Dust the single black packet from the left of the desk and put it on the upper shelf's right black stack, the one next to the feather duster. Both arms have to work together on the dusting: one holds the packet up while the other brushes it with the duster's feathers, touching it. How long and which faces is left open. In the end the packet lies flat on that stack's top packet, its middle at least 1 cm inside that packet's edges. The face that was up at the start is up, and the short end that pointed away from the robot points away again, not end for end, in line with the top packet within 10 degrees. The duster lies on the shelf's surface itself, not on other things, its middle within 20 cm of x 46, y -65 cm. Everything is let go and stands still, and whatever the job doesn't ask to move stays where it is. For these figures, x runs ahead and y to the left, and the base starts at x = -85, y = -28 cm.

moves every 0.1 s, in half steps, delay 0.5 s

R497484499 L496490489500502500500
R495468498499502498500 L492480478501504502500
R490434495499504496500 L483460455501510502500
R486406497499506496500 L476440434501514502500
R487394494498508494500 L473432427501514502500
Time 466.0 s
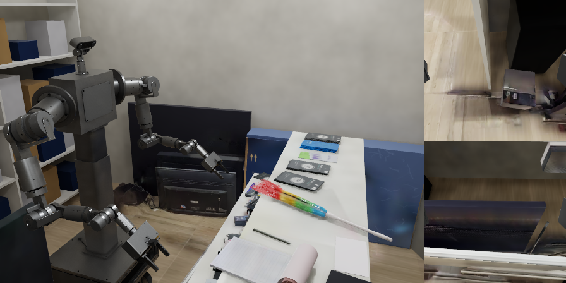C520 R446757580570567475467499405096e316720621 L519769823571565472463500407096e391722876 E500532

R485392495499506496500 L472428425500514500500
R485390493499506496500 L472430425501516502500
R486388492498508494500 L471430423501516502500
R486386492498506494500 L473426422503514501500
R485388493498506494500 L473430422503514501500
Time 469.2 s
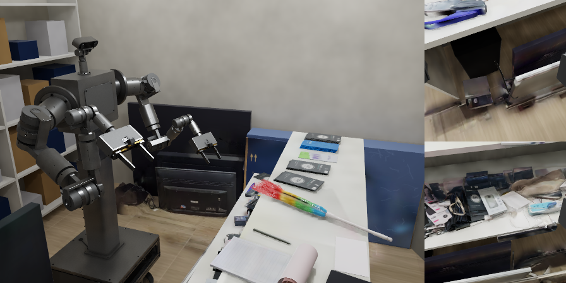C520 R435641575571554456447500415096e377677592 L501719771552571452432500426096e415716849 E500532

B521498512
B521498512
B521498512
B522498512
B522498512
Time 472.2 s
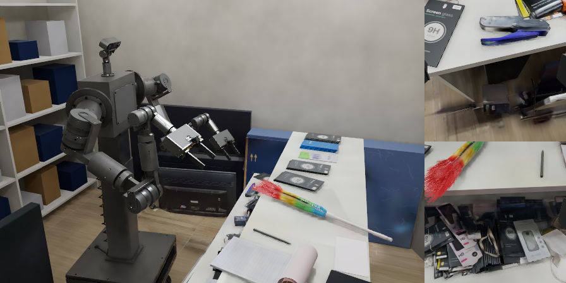C520 R497641582577554467461500408096e437677590 L532719785558571460444500417096e435716849 E500532

B522500512
B522500512
B522500512
B522500512
B522500512
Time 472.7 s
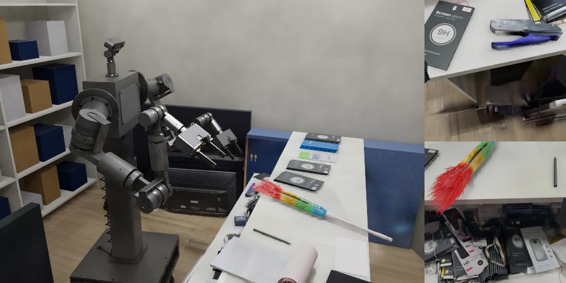C520 R507641584578554469463500407096e447677591 L537719789559571462447500416096e439716850 E500532

B521500512
B521500512
B521500512
B522500512
B522500512
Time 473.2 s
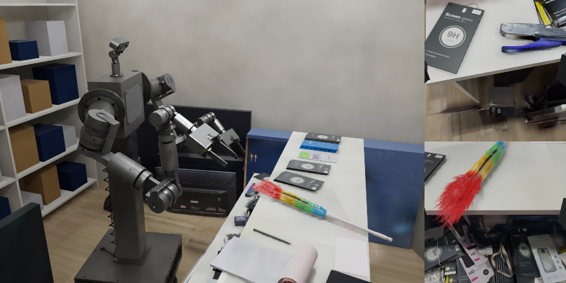C520 R517641587579554471466500406096e457677591 L542719792560571464449500414096e442716850 E500532

B522500512
B522500512
B522500512
B522500512
B522500512
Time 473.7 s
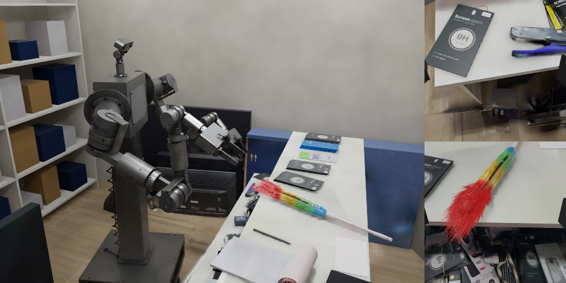C520 R527641589580554473468500405096e467677593 L546719795561571465451500413096e445716851 E500532

B522500512
B522500512
B522500512
B522500512
B522500512
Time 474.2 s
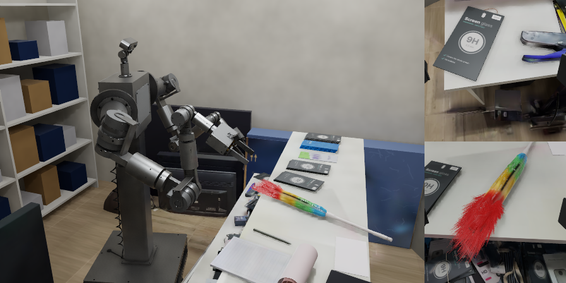C520 R537641592580554475471500404096e477677594 L551719798562571467453500412096e449716851 E500532

B522500512
B517500509
B512501506
B507501503
hold
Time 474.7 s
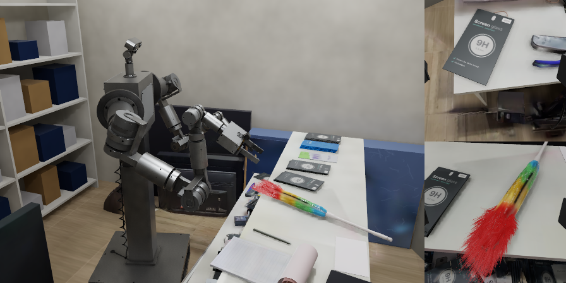C520 R547641595581554478473500404096e487677596 L556719802563571468456500410096e452716852 E500532

hold
hold
hold
L510510496500504500500
L518520493502506500500
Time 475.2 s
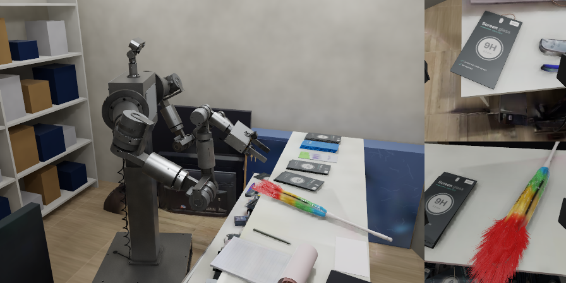C520 R554641598581554479475500403096e493677597 L559719804564571469457500410096e454716853 E500532

L536542489502512502487
L553560480502520504487
L559566482504520504486
L563570482504522504489
L561572482504522504486
L563568482504520504488
L561564482504520504486
